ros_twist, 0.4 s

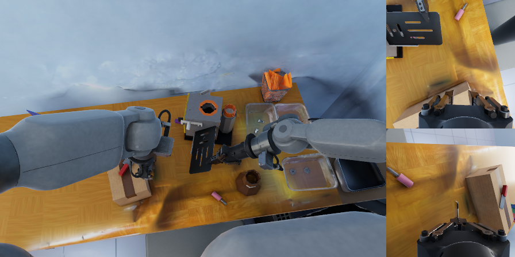R 388 -54 128, 7 71 -70, 20 68 70, 2. L 347 128 224, 0 1 -100, -97 26 0, 30. Camera 103 34 990, 44 -6 -90, -13 -99 0

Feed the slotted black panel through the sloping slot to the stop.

right_twist: {linear: {x: 0.023, y: -0.007, z: 0.000}, angular: {x: 0.00, y: 0.00, z: 0.00}}
right_gripper: {position: 0.000}
left_twist: {linear: {x: 0.000, y: 0.000, z: 0.000}, angular: {x: 0.00, y: 0.00, z: 0.00}}
left_gripper: {position: 0.029}
